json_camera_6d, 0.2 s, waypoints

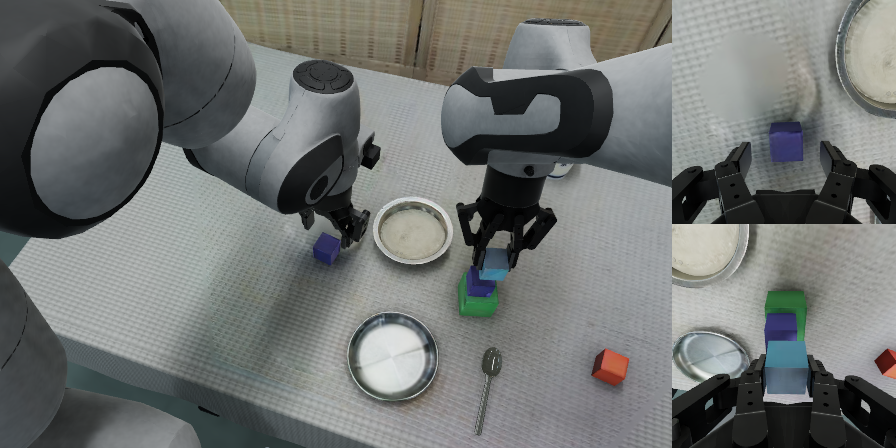R 229 49 781, -3 83 56, 100 6 -3, 32. L -14 11 883, 0 55 84, 86 43 -28, 62. Camera 812, 1 -55 -84
{"right": {"position": [0.229, 0.049, 0.781], "rotation": [0.061, -0.561, 0.825, 0.998, 0.061, -0.033], "gripper": 0.032}, "left": {"position": [-0.014, 0.011, 0.883], "rotation": [0.511, -0.721, 0.469, 0.860, 0.428, -0.279], "gripper": 0.062}}

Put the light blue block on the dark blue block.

{"right": {"position": [0.227, 0.047, 0.781], "rotation": [0.056, -0.565, 0.823, 0.998, 0.057, -0.028], "gripper": 0.000}, "left": {"position": [-0.016, 0.014, 0.881], "rotation": [0.511, -0.719, 0.471, 0.860, 0.430, -0.276], "gripper": 0.062}}
